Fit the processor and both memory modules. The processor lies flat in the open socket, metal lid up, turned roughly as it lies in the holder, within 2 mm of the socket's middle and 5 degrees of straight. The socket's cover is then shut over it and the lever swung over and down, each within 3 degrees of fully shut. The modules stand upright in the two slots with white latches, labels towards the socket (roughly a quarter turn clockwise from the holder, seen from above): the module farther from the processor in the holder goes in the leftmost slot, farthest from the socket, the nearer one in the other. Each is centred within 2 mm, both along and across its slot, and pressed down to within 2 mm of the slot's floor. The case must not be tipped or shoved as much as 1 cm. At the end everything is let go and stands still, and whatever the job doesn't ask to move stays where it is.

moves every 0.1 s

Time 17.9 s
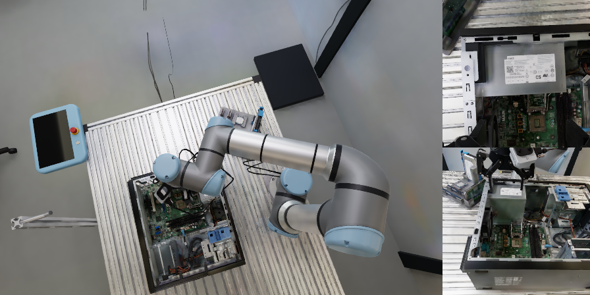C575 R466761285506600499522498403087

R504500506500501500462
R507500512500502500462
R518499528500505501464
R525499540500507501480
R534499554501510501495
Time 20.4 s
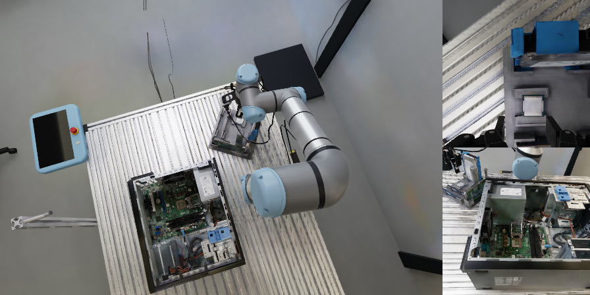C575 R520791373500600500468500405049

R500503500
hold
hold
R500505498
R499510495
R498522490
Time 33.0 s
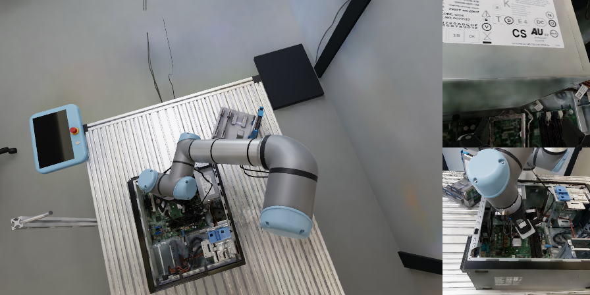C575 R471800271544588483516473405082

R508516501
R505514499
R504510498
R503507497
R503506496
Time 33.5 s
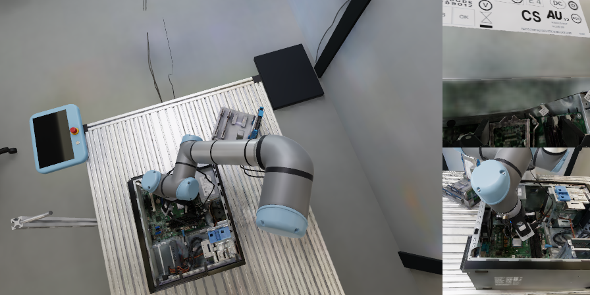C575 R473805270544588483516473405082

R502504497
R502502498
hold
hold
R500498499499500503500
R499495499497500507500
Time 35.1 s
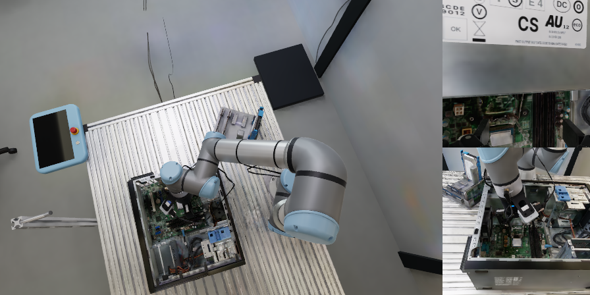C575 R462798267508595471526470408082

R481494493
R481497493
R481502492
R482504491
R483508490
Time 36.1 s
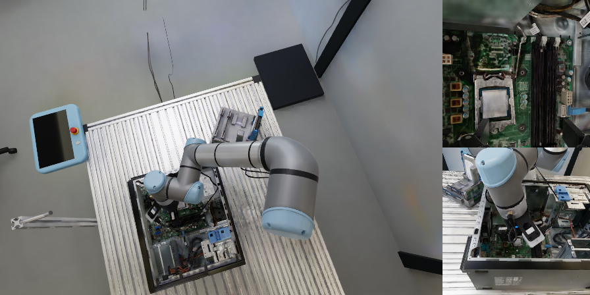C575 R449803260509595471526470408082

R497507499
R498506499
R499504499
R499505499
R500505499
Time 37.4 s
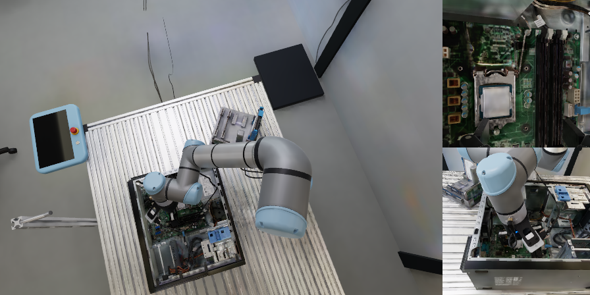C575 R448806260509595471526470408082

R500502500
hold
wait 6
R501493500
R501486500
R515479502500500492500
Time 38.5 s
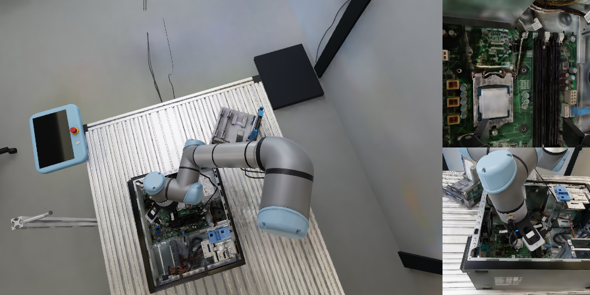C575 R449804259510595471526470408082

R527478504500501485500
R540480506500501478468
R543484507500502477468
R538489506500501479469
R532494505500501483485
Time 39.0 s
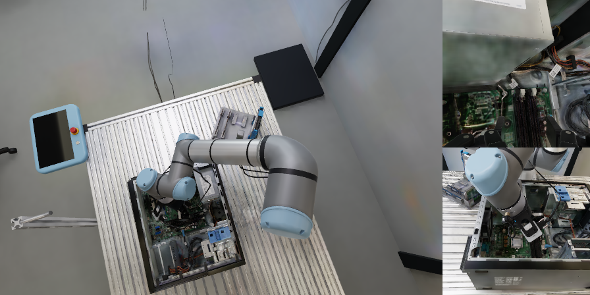C575 R466797261539587471514463408050

R521502504500500489500
R515508504500501493500
R508513503
R506515502
R504513500
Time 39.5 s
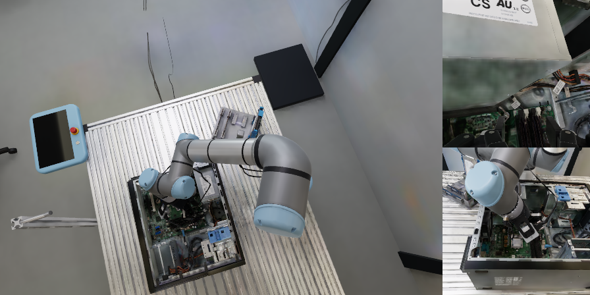C575 R471801262546584470510462408050

R503510499
R502506497
R502505497
R501503498
R501502499
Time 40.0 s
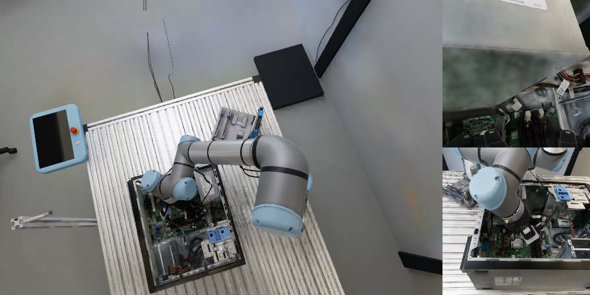C575 R472804262546584470510462408050

hold
hold
R499497500499500505500
R498495500498500509500
R494491498496500517500
R491489498494500521500
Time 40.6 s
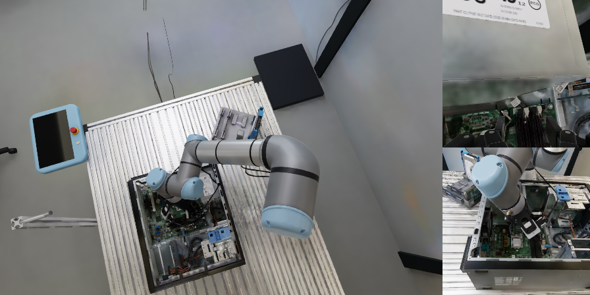C575 R471803261534588467515461409050

R489490497493500523500
R489492497494500521500
R488494496496500514500
R487494496498500509500
R483495495502499504500
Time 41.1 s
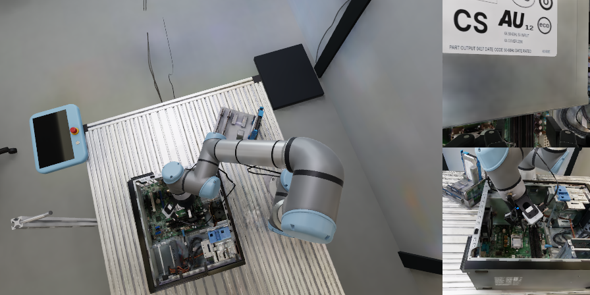C575 R467800259513591461524459412050

R481495493506499503500
R479499492508500502500
R480502492508500503500
R480507492508500503500
R481507492507500502500
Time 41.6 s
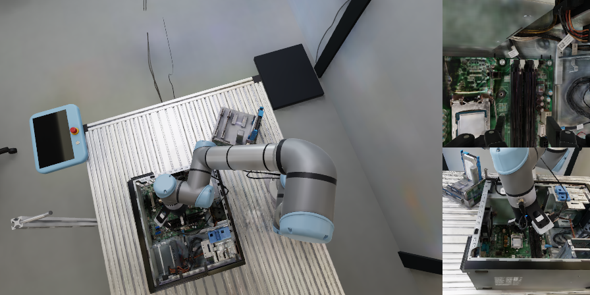C575 R457800256508596472527471408050

R483509493506500501500
R485510494504500501500
R489509496
R491508498
R493505499
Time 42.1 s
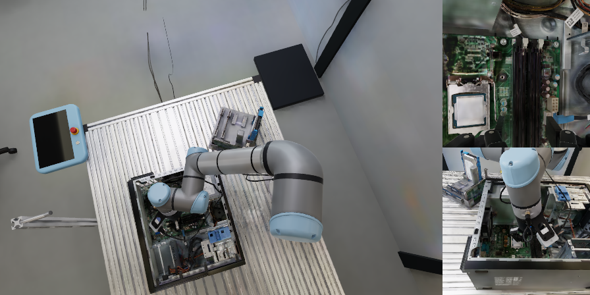C575 R452804253508597476527475407050

R495504499
R496503500
R496503500
R497502500
hold
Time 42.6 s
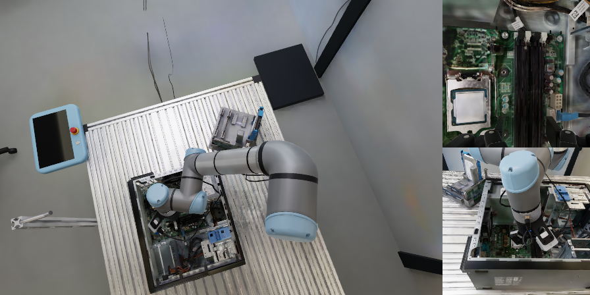C575 R451806253508597476527475407050

hold
hold
R499492500
R499485500
R500471501502500501500
R501463501504500502500
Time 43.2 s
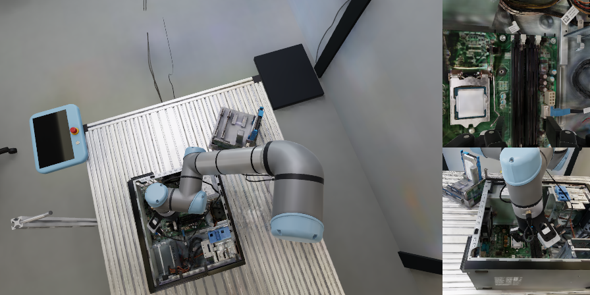C575 R451802253508597477527475407050

R503446502508500503500
R504437502510500503500
R506427507512499504500
R508426510512498504500
R514435529511493504500
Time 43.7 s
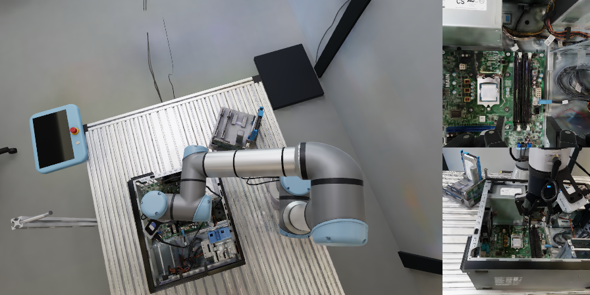C575 R453774255503600492529491405050

R519446544509489503500
R524470563505485502470
R526485568502483501470
R527498573500482500472
R527499573500481500488
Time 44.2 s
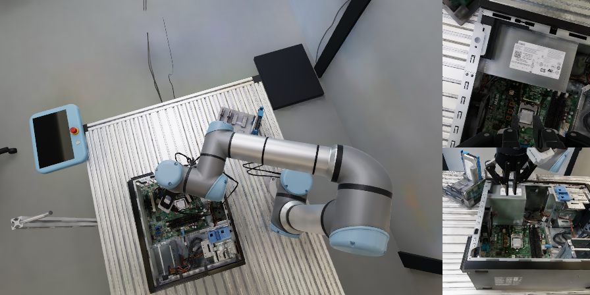C575 R464760284500600500552500415020

R527500573500481500500
R527500572500481500500
R527500572500482500500
R527500572500482500500
R528500573500481500500
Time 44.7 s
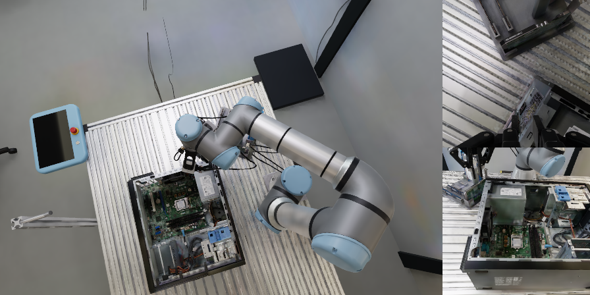C575 R476760317500600500575500433020

R528500572500481500500
R527501572500481500500
R527502572500482500500
R525512570500482500500
R525521568500483500500
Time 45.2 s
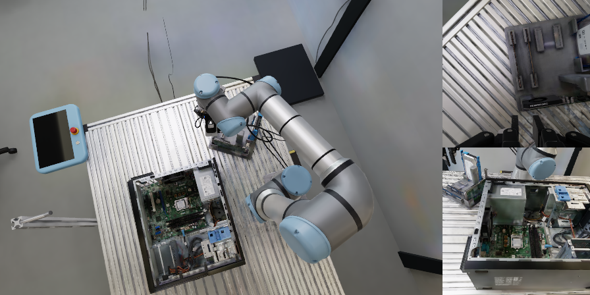C575 R488762349500600500591500458020

R520540557500485500500
R518553547500488500500
R511561527500493500500
R507559516500496500500
R502549504
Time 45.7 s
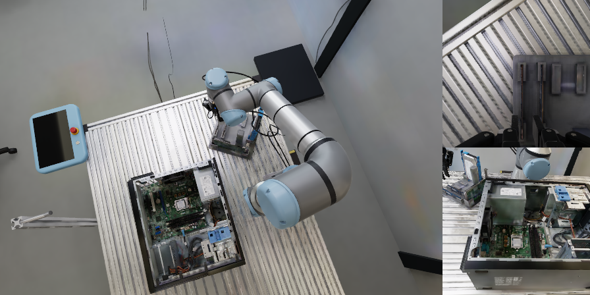C575 R494785365500600500596500471020

R501541502
R501526500
R501518500
R500507499
R500504499
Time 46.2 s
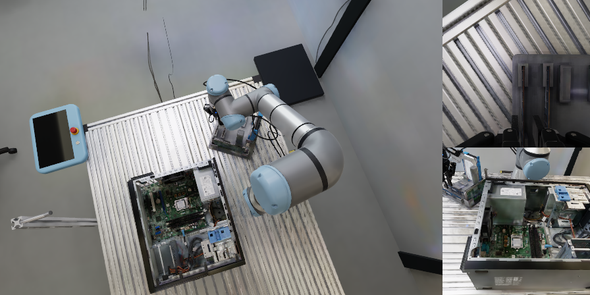C575 R494795366500600500596500471020

hold
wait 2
R500508500
R500515500
R500523500
R500525499
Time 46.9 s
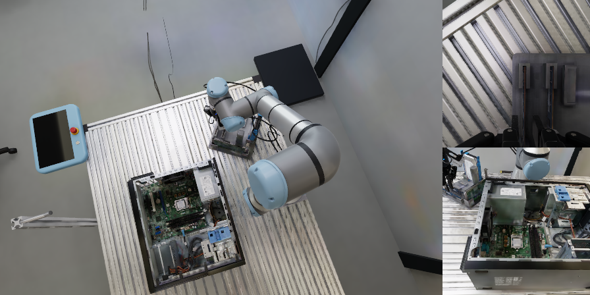C575 R494801366500600500596500471020

R500522499
R500516499
R500508500500500500480
R500503500500500500480
R500500500500500500481
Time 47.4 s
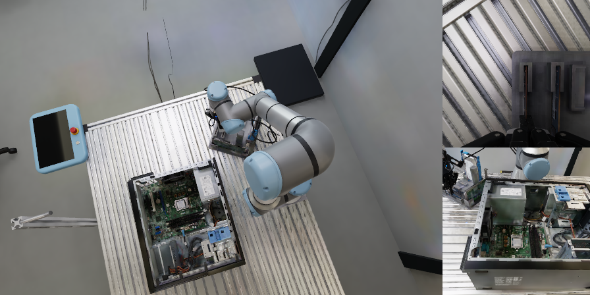C575 R494806366500600500596500471002

hold
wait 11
R500496500
R500491500
R500485500
R500482501
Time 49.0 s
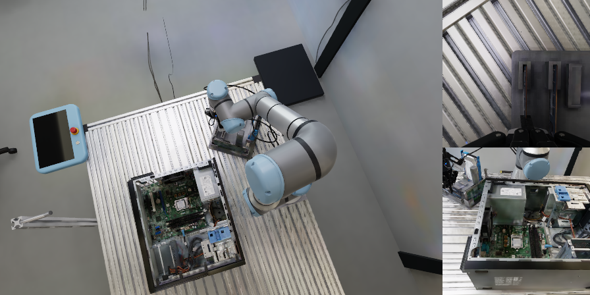C575 R494803365500600500596500471001

R500477501
R500473501
R499470501
R499470501
R500477501
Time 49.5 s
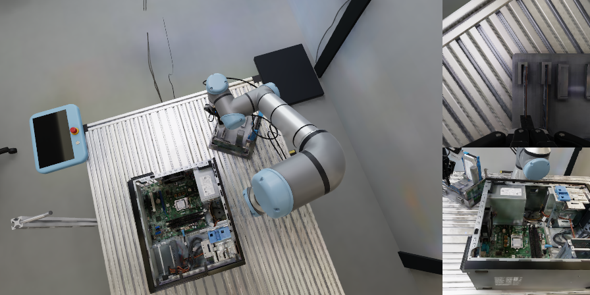C575 R494792365500600500596500471001

R500483501
R500493501
R499496501
R500499501
hold
R500491501
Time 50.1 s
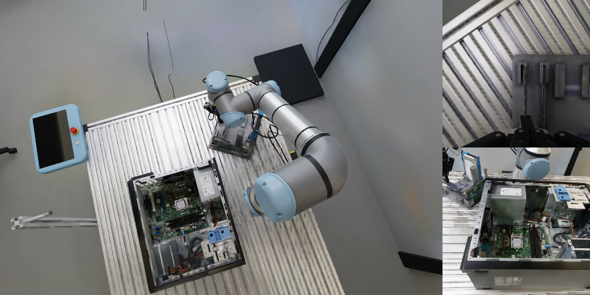C575 R494789365500600500596500471001

R500484501
R499463499
R499448497
R495435484500504500499
R491434472500507500499
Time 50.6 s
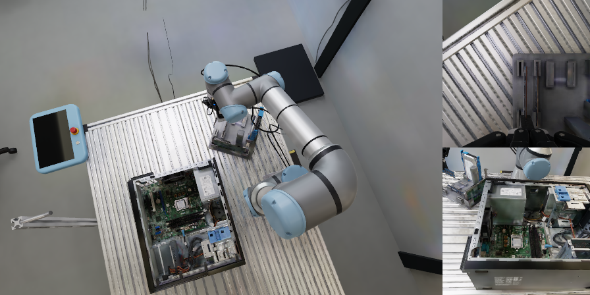C575 R493770362500600499595500469001

R485448452500512500499
R481462440500515501499
R479483429500517501499
R478492426499518501499
R478500425499518500499
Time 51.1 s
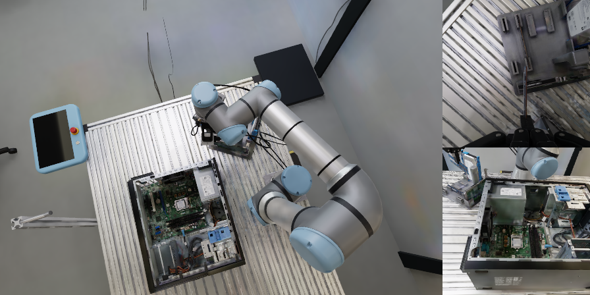C575 R484757334499600499585500447001

R477500425499519500499
R478500425500518500499
R478500425500518501499
R478500425499518501499
R478500426499518501499
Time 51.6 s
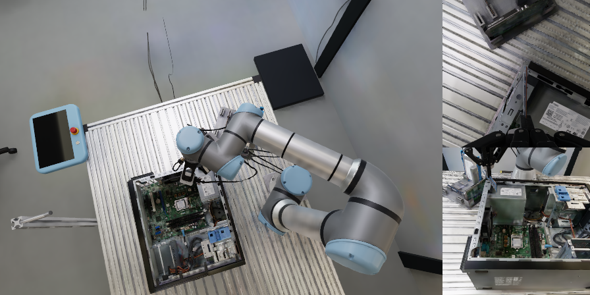C575 R474757300498600499566500425001

R478500426499518500499
R477500426500518501499
R477500426500518501499
R477500426500518501499
R478511429499518500499
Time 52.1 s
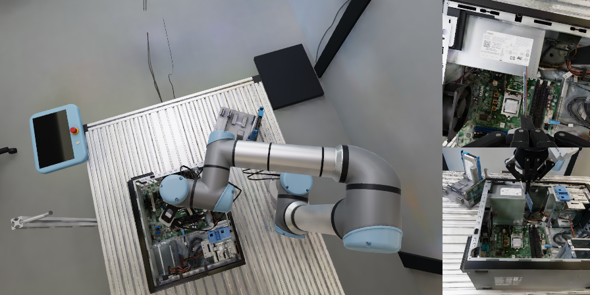C575 R464758266497600499542500409001

R479522433499517501499
R485546452499512501499
R490561468500507501499
R497570488500503499499
R499566494
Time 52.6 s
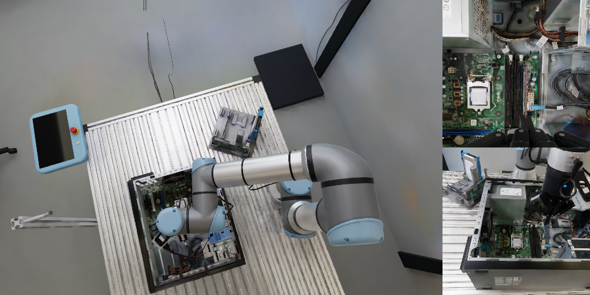C575 R458780249496600498529500404001

R501555500
R501546500
R500531501
R500524500
R500515500
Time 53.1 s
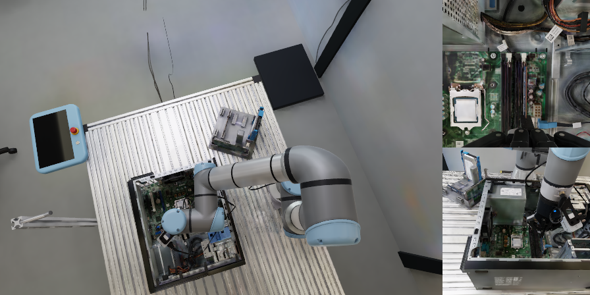C575 R458797249496600498528500404001

R501513500
R501506500
R501503500
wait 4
R500502500
R500504500
